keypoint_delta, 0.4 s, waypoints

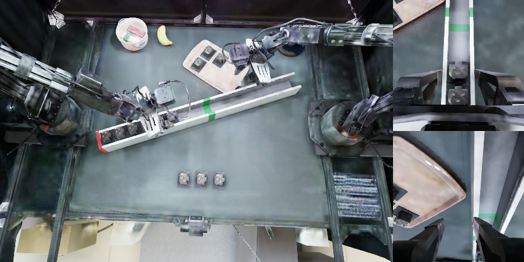R 136 719 405, -48 87 -9, 22 2 -98, 34. L -93 734 277, 54 82 18, 32 0 -95, 54. Camera 813, 0 96 30, 100 1 0

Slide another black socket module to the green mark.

R504531486495501486510498480 L500500500501500496498500504
